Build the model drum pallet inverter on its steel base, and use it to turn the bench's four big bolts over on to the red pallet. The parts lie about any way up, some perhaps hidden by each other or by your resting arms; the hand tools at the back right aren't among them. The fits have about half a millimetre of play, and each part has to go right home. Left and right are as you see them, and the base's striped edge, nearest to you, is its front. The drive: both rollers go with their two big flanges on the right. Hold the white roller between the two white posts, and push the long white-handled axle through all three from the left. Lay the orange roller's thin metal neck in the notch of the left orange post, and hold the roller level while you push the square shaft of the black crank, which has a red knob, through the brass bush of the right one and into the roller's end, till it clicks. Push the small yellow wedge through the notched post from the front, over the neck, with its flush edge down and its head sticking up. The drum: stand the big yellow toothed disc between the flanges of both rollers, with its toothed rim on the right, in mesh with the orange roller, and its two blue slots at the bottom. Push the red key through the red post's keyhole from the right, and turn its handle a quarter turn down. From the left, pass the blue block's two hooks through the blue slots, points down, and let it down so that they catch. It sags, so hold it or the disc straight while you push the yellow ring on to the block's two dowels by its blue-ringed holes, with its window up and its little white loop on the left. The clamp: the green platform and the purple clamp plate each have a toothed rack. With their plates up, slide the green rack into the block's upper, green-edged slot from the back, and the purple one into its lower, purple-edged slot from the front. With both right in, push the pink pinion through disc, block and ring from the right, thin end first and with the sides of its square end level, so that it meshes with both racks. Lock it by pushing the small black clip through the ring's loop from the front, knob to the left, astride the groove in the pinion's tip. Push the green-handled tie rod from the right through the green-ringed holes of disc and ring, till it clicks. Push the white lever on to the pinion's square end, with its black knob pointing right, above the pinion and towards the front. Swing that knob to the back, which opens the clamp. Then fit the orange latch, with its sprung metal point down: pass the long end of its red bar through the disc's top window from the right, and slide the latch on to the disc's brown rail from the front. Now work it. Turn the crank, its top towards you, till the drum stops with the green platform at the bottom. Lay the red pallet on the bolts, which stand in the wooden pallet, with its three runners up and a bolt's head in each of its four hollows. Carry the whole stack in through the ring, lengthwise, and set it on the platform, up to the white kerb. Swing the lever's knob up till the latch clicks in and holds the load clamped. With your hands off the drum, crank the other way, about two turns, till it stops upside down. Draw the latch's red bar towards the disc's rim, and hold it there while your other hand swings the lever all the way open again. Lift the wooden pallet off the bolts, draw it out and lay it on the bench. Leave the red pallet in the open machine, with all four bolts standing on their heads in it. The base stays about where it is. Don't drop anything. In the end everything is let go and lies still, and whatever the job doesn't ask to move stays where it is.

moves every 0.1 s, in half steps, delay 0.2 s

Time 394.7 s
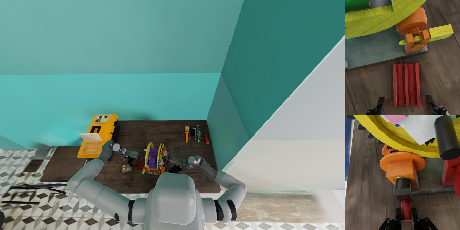C551 R492794331427568489512528595016e606741292 L421789351548586484467501405066e378692290

R501500508
R501500508
R503500508
R503500508
R502500506
R503500508
R501500508
R502500510
R502498512
R503498514
R503500514
R502498512
R502498512
R502498512
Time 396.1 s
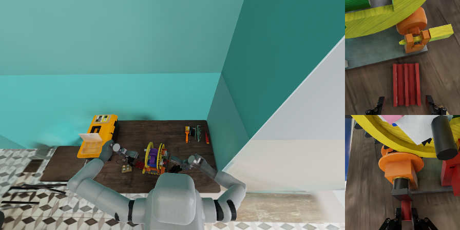C551 R492794331427568489512528595016e606741292 L421789351548586484467501405066e378692290

R502498512
R502498512
R502498510
R502498510
R502498510
R502498510
R502498510
R502498512502502499516
R502498512502502499516
R515488512502502499513 L499500498
R524478508 L500500496498498501500
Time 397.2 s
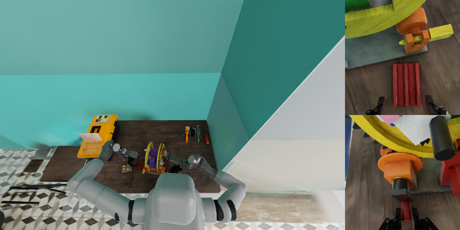C551 R492794332428568490512527595028e606741292 L421789351548586484467501405066e378692290

R519480506
R517482505
R518482504
R519482506
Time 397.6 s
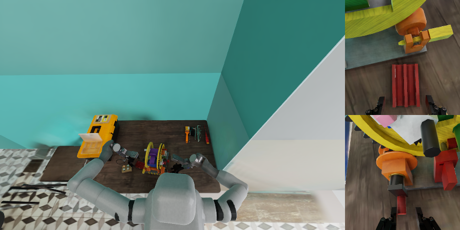C551 R495791333428568490513527595030e608739292 L421789350547587483468500405066e378692290

R515484505
R512486504
R512486504
R513486501
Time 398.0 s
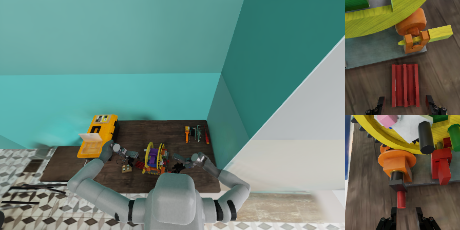C551 R498788334428568490513527595030e610737291 L421789350548586484468500405066e378692290

R513486501
R508490504
R503494503
R501496502
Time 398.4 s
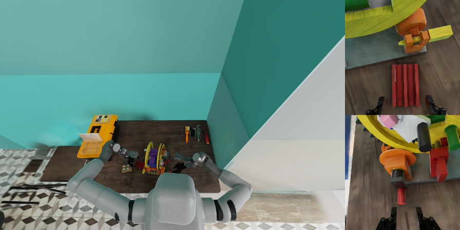C551 R500786334428568491513527596030e611736291 L421789350548586484468500405066e378692290

hold
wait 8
L508514497
L513526495501502502500
L514532491
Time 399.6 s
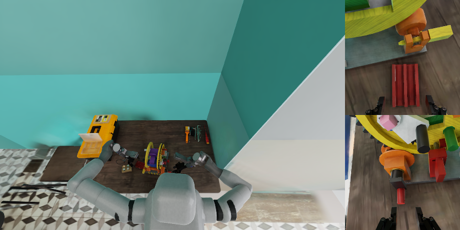C551 R500786334428568491513527596030e612736291 L421789351548586484469500405066e378692290

L514526491
L510520492
L508516493
L509516495
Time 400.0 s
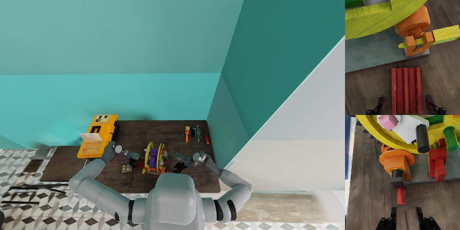C551 R500786334428568491513527596030e612736291 L423794349547587484468500405066e379693291

L509516495
L509516495
L509516495
L505510496500502500460
